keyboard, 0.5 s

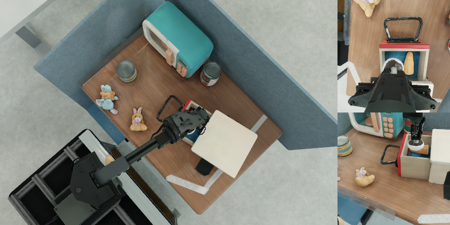R 60 806 100, -2 100 -2, 55 3 83, 12. Camera 947, 0 99 17, 100 0 0

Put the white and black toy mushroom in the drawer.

> d1 f51 s1 x12
